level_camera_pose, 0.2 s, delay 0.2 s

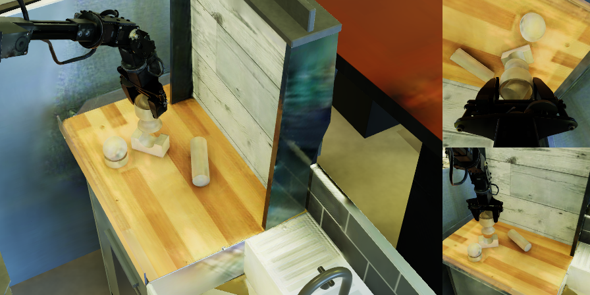R -120 759 848, 13 98 15, -76 0 66, 48. Camera 869, 0 71 70, 100 0 0
R470690462513598515424500566048

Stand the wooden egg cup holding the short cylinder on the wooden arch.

R469691463514598515425501566036
